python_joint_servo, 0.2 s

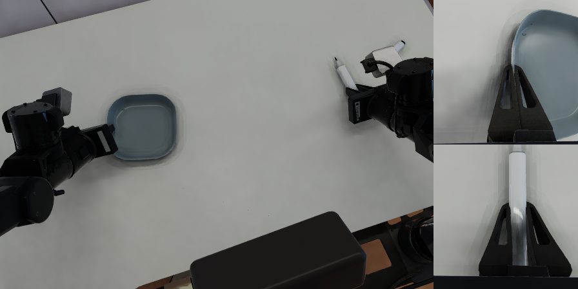R joints 7 90 -14 -35 -2 4, 306 -305 12, 73 3 -68, 4 -100 0, 15. L joints -18 104 -44 -16 -13 -16, 367 177 21, 55 -46 -70, -23 -88 41, 3. Camera 80 53 650, 30 -9 -95, -30 -95 0
right.servo_j([0.123, 1.563, -0.246, -0.603, -0.039, 0.073])
right.gripper.move(0.015)
left.servo_j([-0.309, 1.819, -0.766, -0.278, -0.234, -0.280])
left.gripper.move(0.003)

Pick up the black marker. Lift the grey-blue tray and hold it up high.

right.servo_j([0.128, 1.526, -0.280, -0.534, -0.043, 0.076])
right.gripper.move(0.000)
left.servo_j([-0.312, 1.806, -0.794, -0.235, -0.236, -0.274])
left.gripper.move(0.000)
